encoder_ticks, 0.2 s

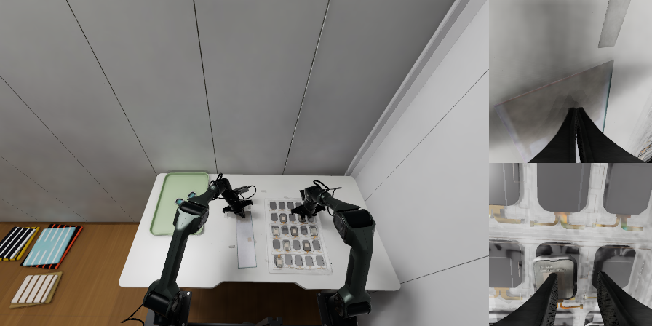R joints 8 124 -76 -8 49 9, 383 -269 28, 0 -7 -100, 10 -99 7, 30. L joints -18 144 -105 -35 65 -1, 390 47 17, -25 -47 -85, 6 -88 47, 0. Camera -78 52 977, 65 0 -76, 1 -100 1
2139,3463,1185,1958,2602,2145,30,1840,3686,851,1653,2793,2038,0

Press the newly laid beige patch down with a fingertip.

2140,3476,1192,1956,2600,2155,30,1840,3700,854,1665,2788,2032,0
